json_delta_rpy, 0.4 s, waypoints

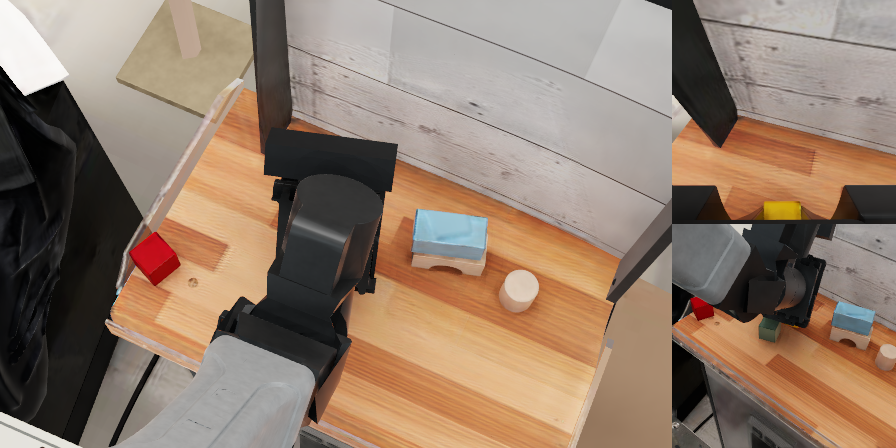R 410 49 19, 78 24 -58, 29 -96 -1, 27. Camera 136 -82 780, 34 16 -93, 42 -91 0

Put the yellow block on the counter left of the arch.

{"arm": {"position": {"x": 2.9, "y": 2.4, "z": 0.1}, "rotation": {"roll": -0.1, "pitch": -0.1, "yaw": -0.4}, "grip": 0.01}}
